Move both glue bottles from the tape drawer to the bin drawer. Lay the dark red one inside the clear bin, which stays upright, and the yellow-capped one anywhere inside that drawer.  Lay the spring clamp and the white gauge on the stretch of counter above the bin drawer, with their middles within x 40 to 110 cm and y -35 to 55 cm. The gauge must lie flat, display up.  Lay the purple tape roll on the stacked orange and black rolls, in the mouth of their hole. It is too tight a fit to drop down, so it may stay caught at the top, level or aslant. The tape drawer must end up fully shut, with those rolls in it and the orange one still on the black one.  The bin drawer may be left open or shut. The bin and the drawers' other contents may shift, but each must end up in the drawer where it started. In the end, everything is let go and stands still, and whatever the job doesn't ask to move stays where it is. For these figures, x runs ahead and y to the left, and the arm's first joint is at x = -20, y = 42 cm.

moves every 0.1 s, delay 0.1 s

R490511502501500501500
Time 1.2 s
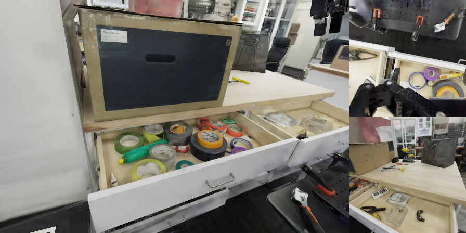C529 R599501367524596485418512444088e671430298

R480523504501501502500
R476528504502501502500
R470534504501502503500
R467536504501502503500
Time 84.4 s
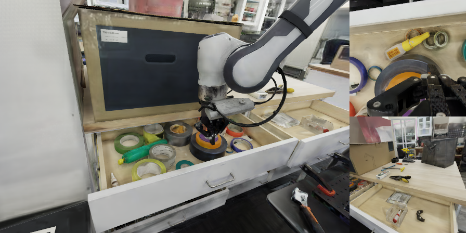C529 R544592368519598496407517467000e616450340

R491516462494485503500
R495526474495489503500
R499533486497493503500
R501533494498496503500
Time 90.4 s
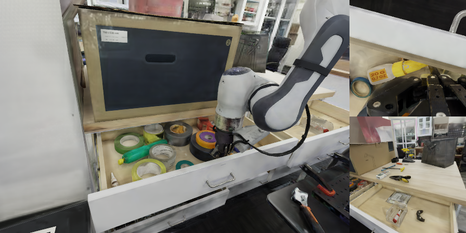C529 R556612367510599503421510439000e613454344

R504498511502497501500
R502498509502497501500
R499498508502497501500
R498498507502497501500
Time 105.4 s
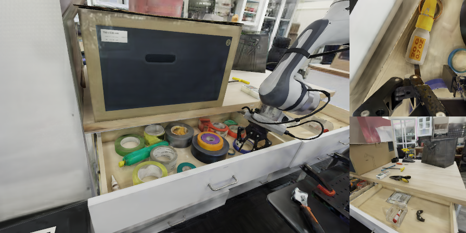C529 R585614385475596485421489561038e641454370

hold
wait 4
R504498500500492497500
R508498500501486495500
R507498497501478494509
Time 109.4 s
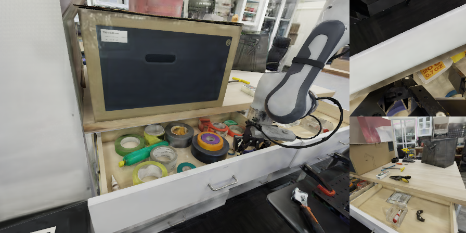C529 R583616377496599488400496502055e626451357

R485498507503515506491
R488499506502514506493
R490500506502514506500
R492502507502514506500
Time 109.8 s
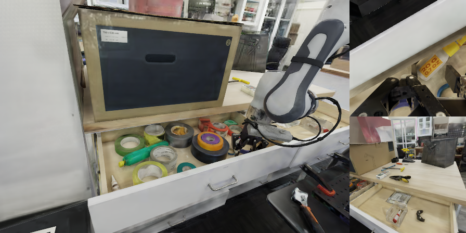C529 R580614379490599492401492512045e627451357

R492502507502514505500
R492504506501512505500
R494505503500509503500
R495506501500507503500
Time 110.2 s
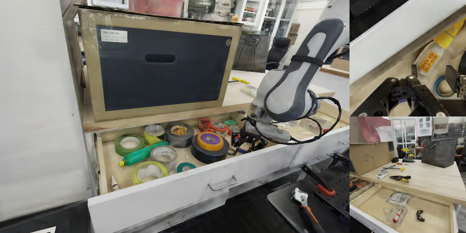C529 R578613381486599494403488520045e628451358

R496507501500506502500
R496507500500505502500
R496507500500505502500
R497507499500504501500
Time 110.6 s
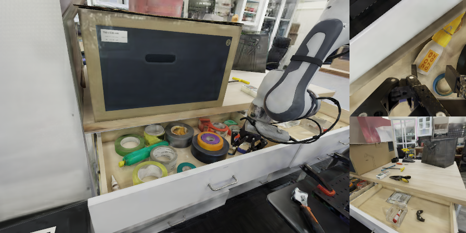C529 R578613381485599495404487523045e628452359

R498506500
R498503501
R497501502
R497499502
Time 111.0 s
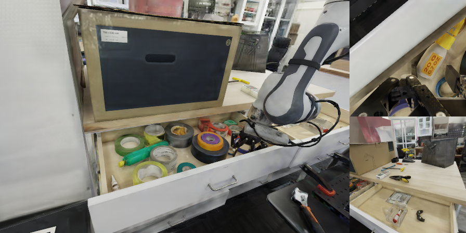C529 R578615381485599495404486525045e627453360

R497499502
hold
hold
hold
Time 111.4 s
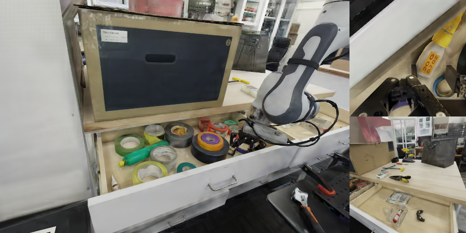C529 R577615381484599496404486525045e628453361

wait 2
R504499495493504501491
R506498492487507502491
R507498492487508502494
R506496497484510502500
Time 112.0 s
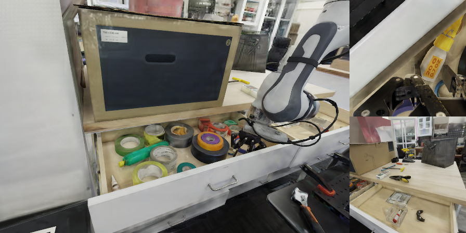C529 R578614379483598489406487531036e631453363

R504496498482511502500
R500497496479512503500
R498498495478513504500
R496500494477514505500
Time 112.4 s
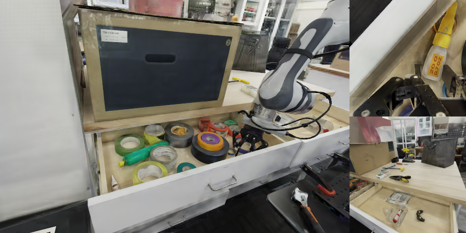C529 R579613378479594474411492546037e639454369

R494502492477514505500
R493502493476514505500
R492502494477514505500
R493501496483509504500
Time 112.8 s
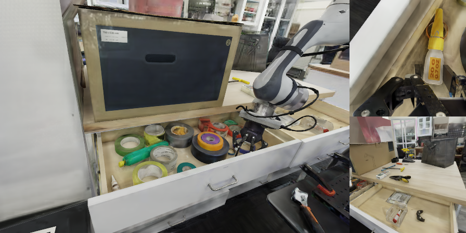C529 R578614376470586458420501560037e646458376

R495500498490505503500
R497499498495502502500
R497498497497500502500
R499497497
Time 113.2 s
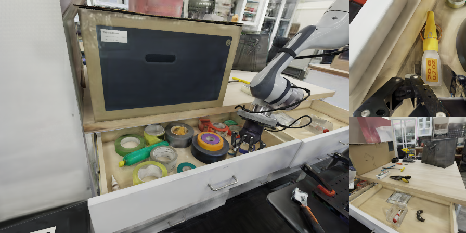C529 R577614376466582453423504563037e648461379

R500497498
R502498499
R502498500
R502499500
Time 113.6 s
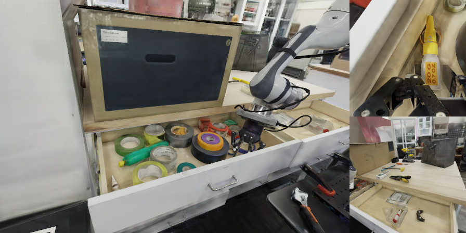C529 R576614376466581452423505563037e649461379

hold
hold
hold
hold
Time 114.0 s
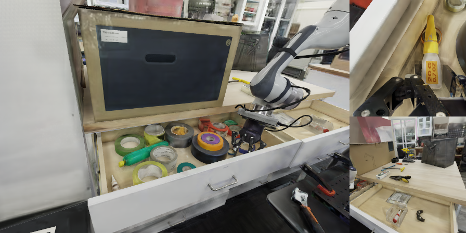C529 R577614376465580452422504563037e649461379

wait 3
R501500500500500499463
R501500500500500499463
R501500500500500499466
R501500500500500499474
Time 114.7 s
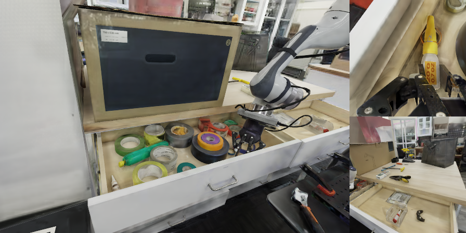C529 R577614376465580452422504563026e649461379

R501500500500500499474
R501500500500500499474
hold
hold
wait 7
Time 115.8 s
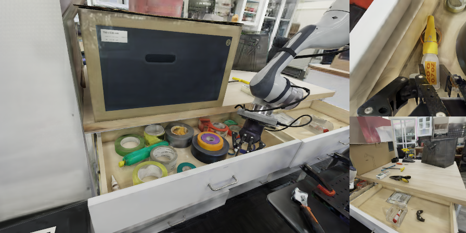C529 R577614376466580451422505563026e649461379

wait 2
R502493503
R504486506
R506473510
R508461514
R520454526502497500490
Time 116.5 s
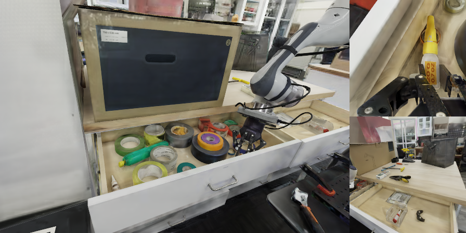C529 R577610378466580451422505562026e650457376

R532451536503494500490
R541459538504492500490
R545468537504491500490
R543477534503490501490
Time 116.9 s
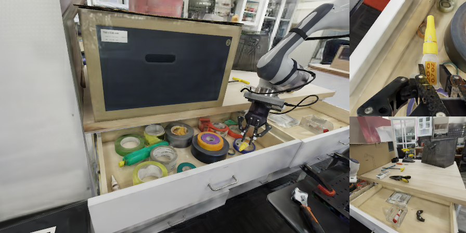C529 R586597388469582451419505559026e653449369

R531486523502492501490
R530489522502491501490
R532489521503490501490
R537487524503489502490
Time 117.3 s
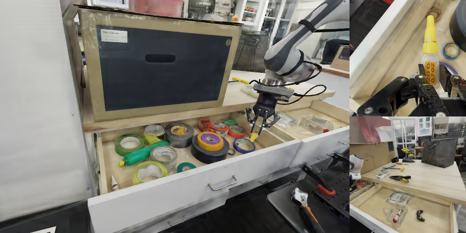C529 R596593395473583451416504553026e657446366

R531488521503491502490
R534489522503491502490
R536490522503490501490
R540491524503488501490
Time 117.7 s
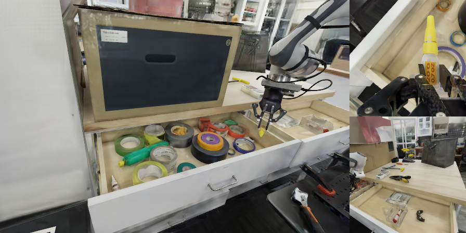C529 R605589401476584451412503548026e659444364

R533493520503490502490
R534496522503490502490
R536498523503489502490
R541500526503488501490
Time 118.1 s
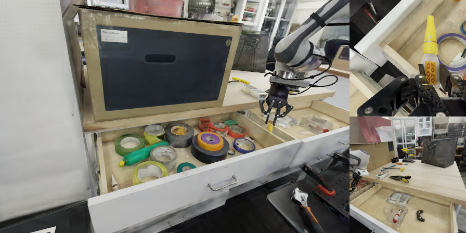C529 R616587407481585451409502540026e661444364

R533501521502490502490
R534503522502491502490
R535506523502490502490
R540509526503489502490
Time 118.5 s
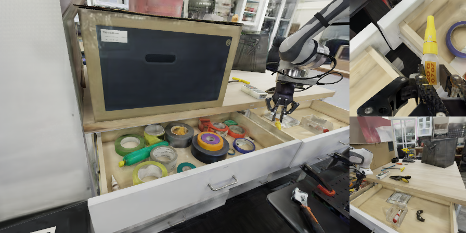C529 R626586413484586452406502534026e663444364

R532509522502491502490
R532514523501491502490
R534517524501490502490
R538520528501489502490
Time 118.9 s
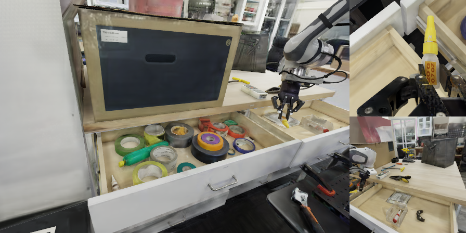C529 R637586418488588454404502528026e666445365

R530519523501491502490
R525529522501490502490
R520539521502488502490
R515543519502488502490
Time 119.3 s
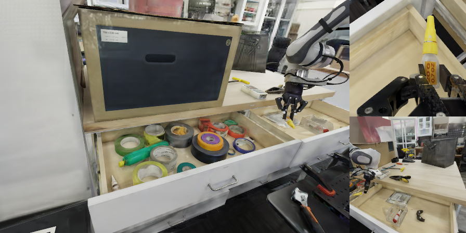C529 R646590424492589454402502520026e667448369

R505549516502489503490
R498551513503491503490
R494545511503493503490
R494541509503494502490
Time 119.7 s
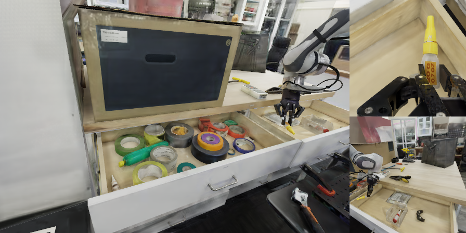C529 R647600425495589454401501514026e668454375

R496536509503495502490
R497531509503495502490
R498529509503496502490
R499527508502496502490
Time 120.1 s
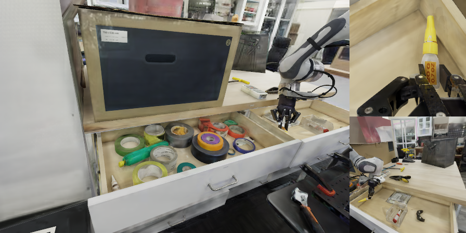C529 R646606426495589454401501513026e668458379

R499526508502496502490
R499525508502496502490
R499525508503497502490
R499522507503497502490
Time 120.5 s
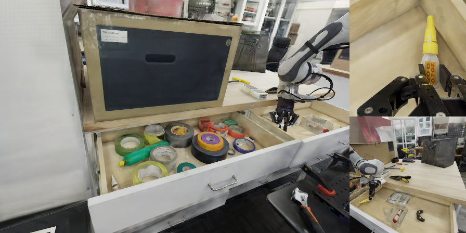C529 R646609426496589454401501512026e667460380

R499521507503497502490
R498521506502497502490
R498519506502496502490
R498518506502496502490
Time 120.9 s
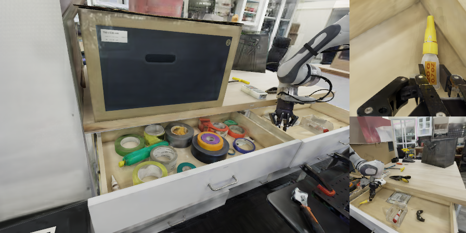C529 R646611426495589454401501513026e667461381

R498516506503496502514
R498515506503497502514
R499515506503497502514
R499513504502497502508
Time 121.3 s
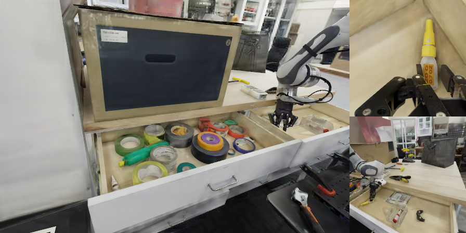C529 R646612427496589455401501511040e667462382

R499510503
R499505502
R499501502
R499498501
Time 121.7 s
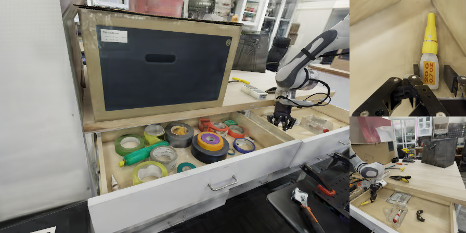C529 R646616427496590456400500509040e668464383

R500497500
R500497499
R500498498
R500498498
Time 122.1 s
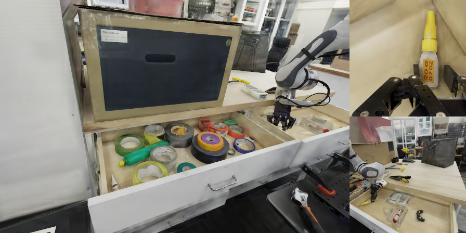C529 R646615428495590456400499509040e668464383

R500498498
R500498498
R500498498
R500498498
R500498498
R501498498
R501498498
R501498498
R501498498
R501498498
R501498498
R501498499
hold
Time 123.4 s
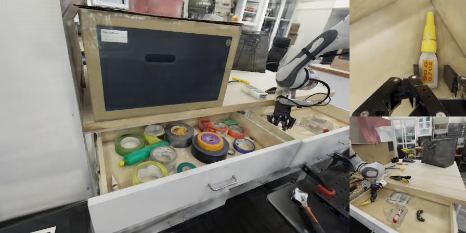C529 R646615428495590456400499509040e668464383

hold
hold
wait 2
R502488496
R503475493
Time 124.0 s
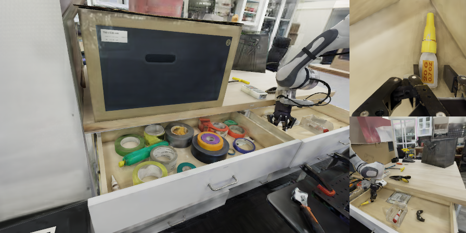C529 R646614427495590456400499509040e668462382

R508455487503497501500
R512440481507494502500
R505434466510491503500
R497434453513490503500
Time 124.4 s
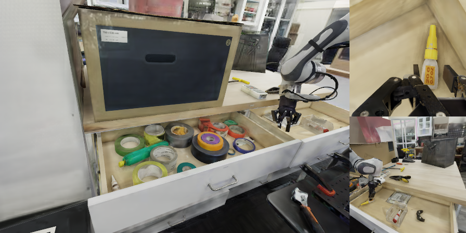C529 R649602424497591459400499505040e668453373

R483450450512491503495
R473465451512493503495
R467476456510494503495
R472486470508496503500
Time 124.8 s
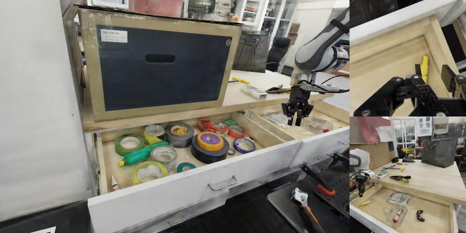C529 R644589410500594466400498495035e665439357

R470490475508497504494
R467491478508498504494
R462491476508497504495
R467491481507498504500
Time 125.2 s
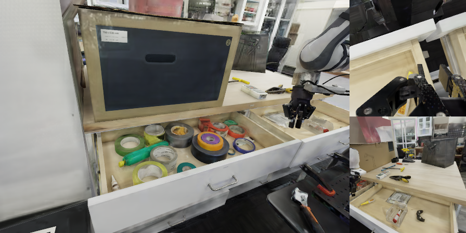C529 R637587400500595470400498491029e662435347

R466490480507498503494
R465490479508498503494
R461491477508498503495
R466492482507499503500
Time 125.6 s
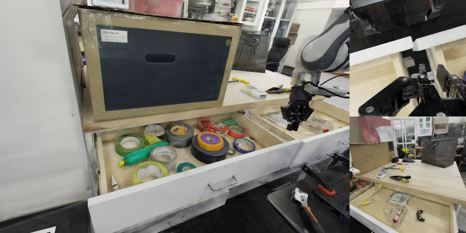C529 R628586392500596474401497486022e659432340

R465492481508499503495
R464492480508499503494
R460492476508499503495
R465492481507500503500
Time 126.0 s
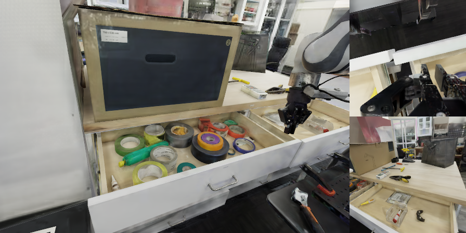C529 R619585384501597477402496483017e656431333

R464492480508499503494
R463492479508499503494
R460493476508499503500
R465494481507500503500
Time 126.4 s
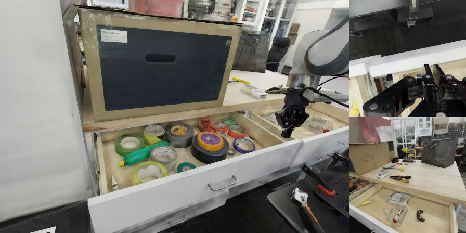C529 R611584376501598482402497479011e654430327

R464494479507499503489
R463494478507499504489
R458495474508499504491
R464495479507499504500
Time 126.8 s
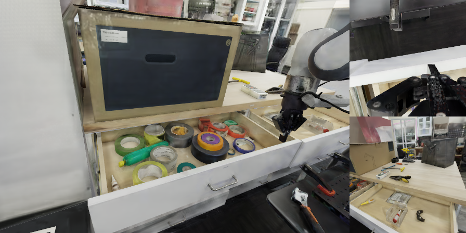C529 R603583368501599486403498476000e652430323

R463495478507499504500
R461496477507499504500
R456497473507499504500
R462497478506499504500
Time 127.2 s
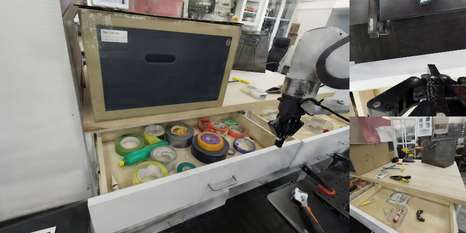C529 R595583360501600491404499473000e651430319

R460499477506498504500
R457501478505498504500
R452502474505497504500
R455503477503498505500
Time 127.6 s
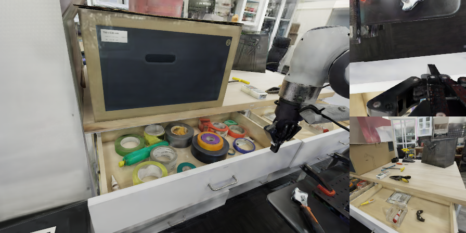C529 R588584354502600498405501469000e650430319

R449504476502498506500
R444505476502498506500
R438507474501498506500
R444506476499500506500
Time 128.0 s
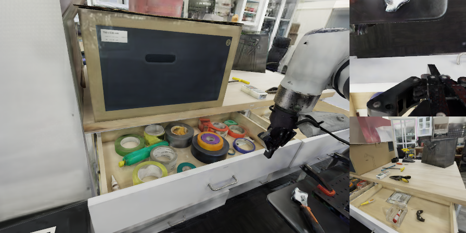C529 R579585348502600505407503465000e647431324

R443509477498500506500
R442511479499499505500
R440513479500498504500
R449512482499499503500
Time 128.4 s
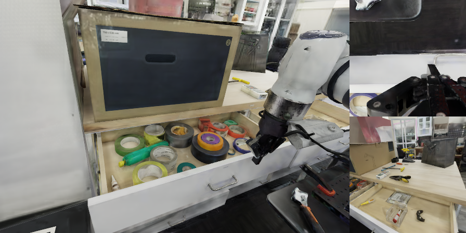C529 R567587343498600508407501462000e641434333

R456515486500499502500
R461517491500499502500
R465517493501499502500
R468517493501499501500
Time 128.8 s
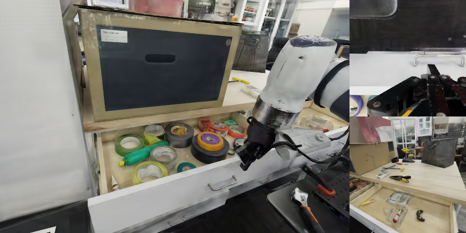C529 R559590340496599510409500460000e635438338

R473514494
R477514495
R481514497
R483514498500500501500
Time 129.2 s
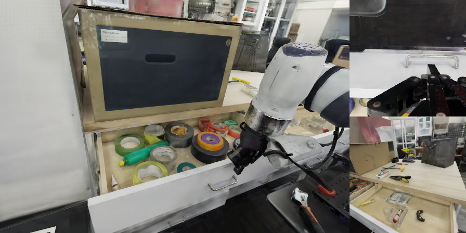C529 R556593339496599511409501459000e630440340

R485515498
R485515497
R484514496
R484511496
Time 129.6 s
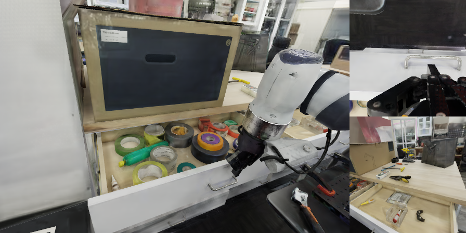C529 R556596340496599513409502458000e628442342

R484509496
R485507496
R486506496
R486505496
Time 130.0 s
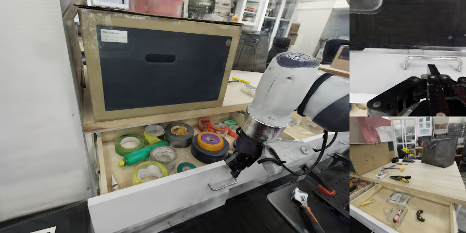C529 R555597340496599512409502458000e627443342

R486505495
R488505495
R491504496
R495503498
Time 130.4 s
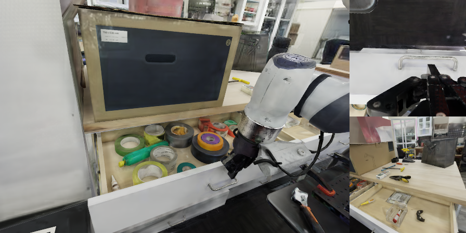C529 R553598339496599512409501458000e625444343

R498501500
hold
hold
R501498499
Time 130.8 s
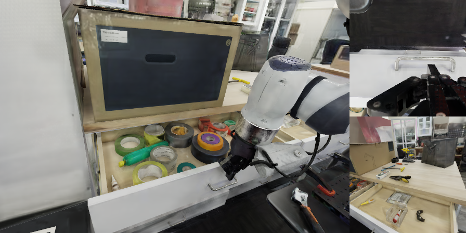C529 R552598339495599511409500459000e624445343

R501498499
R502498500
R502498500
R502498500
R502498500
R502498500
R502498500
R502498500
R502498500
R502498500
R502498501
R501498501
